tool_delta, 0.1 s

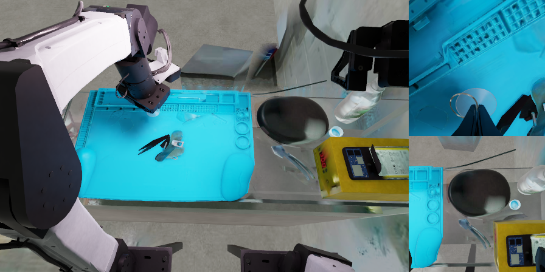R 235 247 205, 0 89 46, 100 2 -4, 98. L -133 481 294, 0 100 4, 84 2 -55, 3. Camera 550, 0 91 41, 100 0 0

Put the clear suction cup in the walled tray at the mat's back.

L515467510498496485497
